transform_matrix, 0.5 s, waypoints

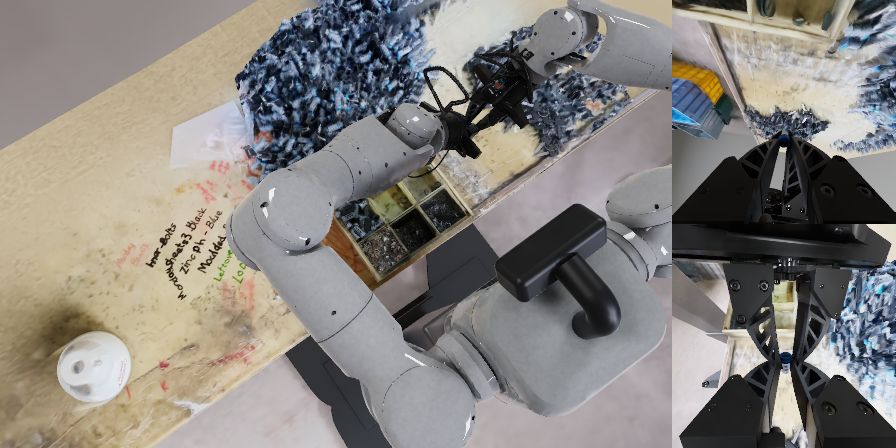R 321 -226 134, 0 54 -84, 100 0 0, 10. L 324 -210 142, -1 -71 -70, 98 13 -14, 23. Camera 111 250 1176, 18 -12 -98, -57 -82 -1
right matrix: 0.002 1.000 -0.001 0.321 0.840 -0.001 0.542 -0.226 0.542 -0.002 -0.840 0.134; gripper: 0.010
left matrix: -0.187 0.982 -0.009 0.324 0.690 0.125 -0.713 -0.210 -0.699 -0.140 -0.702 0.142; gripper: 0.023

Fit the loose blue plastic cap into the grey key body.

right matrix: 0.006 1.000 0.005 0.323 0.847 -0.008 0.532 -0.231 0.532 0.001 -0.847 0.132; gripper: 0.000
left matrix: -0.186 0.983 -0.008 0.324 0.690 0.124 -0.713 -0.195 -0.700 -0.138 -0.701 0.156; gripper: 0.054
